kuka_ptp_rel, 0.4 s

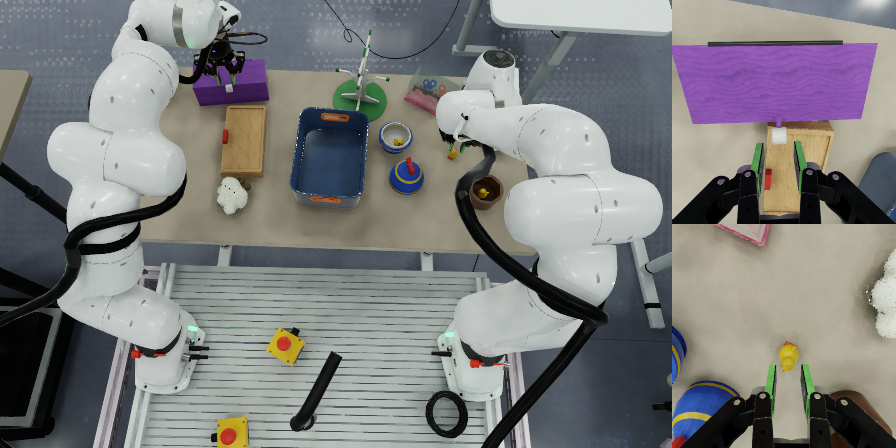R joints 1 6 3 -128 1 132 15, 526 -368 60, 0 -1 -100, -17 -99 1, 30. L joints -19 27 13 -85 -8 110 -10, 679 298 132, 0 0 -100, 13 -99 0, 36. Camera -184 -23 1149, 39 0 -92, 3 -100 2

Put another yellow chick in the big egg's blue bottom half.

R: PTP_REL {A1 0.09, A2 1.46, A3 -0.03, A4 -0.64, A5 -0.06, A6 2.01, A7 -0.08}
L: GRIP(35.2)
